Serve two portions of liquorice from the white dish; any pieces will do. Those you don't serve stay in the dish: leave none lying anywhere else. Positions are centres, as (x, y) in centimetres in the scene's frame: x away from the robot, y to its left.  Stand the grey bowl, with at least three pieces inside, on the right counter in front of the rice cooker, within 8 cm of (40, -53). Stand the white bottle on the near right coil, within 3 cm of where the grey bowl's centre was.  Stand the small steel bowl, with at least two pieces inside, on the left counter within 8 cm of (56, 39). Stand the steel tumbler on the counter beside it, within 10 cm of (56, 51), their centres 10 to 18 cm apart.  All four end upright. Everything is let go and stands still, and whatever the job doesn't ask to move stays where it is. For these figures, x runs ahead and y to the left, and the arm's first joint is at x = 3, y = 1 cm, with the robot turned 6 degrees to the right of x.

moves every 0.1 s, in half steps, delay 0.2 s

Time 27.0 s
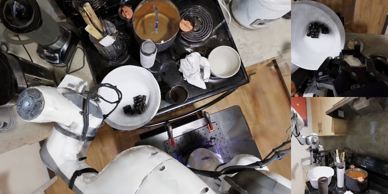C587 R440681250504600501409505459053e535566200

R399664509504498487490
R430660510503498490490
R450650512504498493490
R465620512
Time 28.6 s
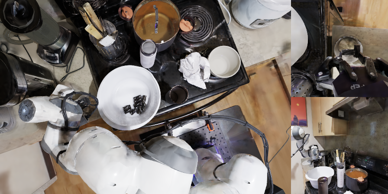C587 R424719252513599506410515458053e510591207

R500496500
R502496499
R502496499
R503498497
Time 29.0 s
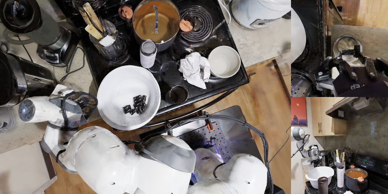C587 R424719252513599506410514458053e509593207

R503498497
R503498497
R503498497
R503498497
R502510499
R502522501
R505542504
R507560504
R506564506
R505560506
R503548505
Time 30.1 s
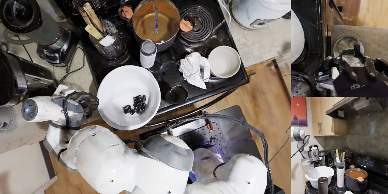C587 R425724252514599506410515458053e508594208

R499536504
R497528503
R497522503
R499516502499500502514
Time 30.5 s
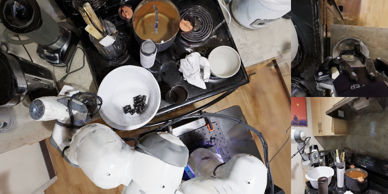C587 R426730252514599506410515458053e507597208

R502512501499500502509
R501488498499500502509
R502468494
R500428492498488506500
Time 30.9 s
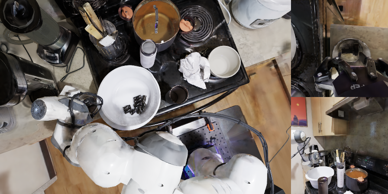C587 R426731252514599506410515458062e507597208

R499392489495476509500
R514358483494458513500
R528336477491444516500
R549334475490434518481
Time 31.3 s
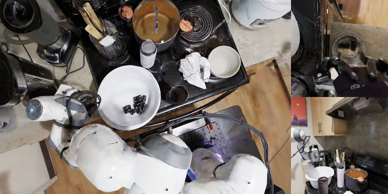C587 R423721253509599507414511450062e511591208

R564342476490430520481
R578358476491426522484
R585372474490426524493
R600390474490424524500
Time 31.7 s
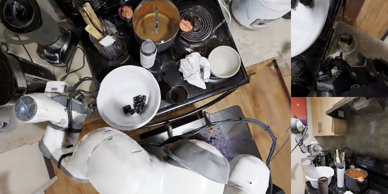C587 R426697252498600503435501424043e524576207

R610402477492424525500
R625426480495424524500
R636446481497426524500
R639482484497426524500
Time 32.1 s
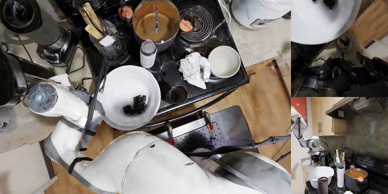C587 R438681251486599494468489406043e541564204

R636512487496426526500
R631556488499426525500
R627588489499428525500
R609606487500436521500
